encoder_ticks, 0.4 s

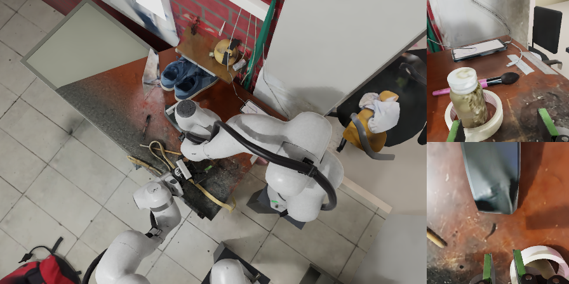R joints 25 7 -20 -141 4 147 16, 477 -190 89, -1 0 -100, -22 -98 0, 24. L joints 44 58 -59 -133 -44 140 143, 368 -133 80, -33 -91 -24, -94 34 1, 77. Camera 215 40 1373, 13 -19 -97, -82 -58 1
2328,2128,1826,443,2096,3725,2226,24,2545,2711,1372,532,1551,3644,3681,77

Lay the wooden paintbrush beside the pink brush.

2340,2159,1860,476,2107,3724,2121,24,2648,2643,1332,433,1542,3619,3698,76
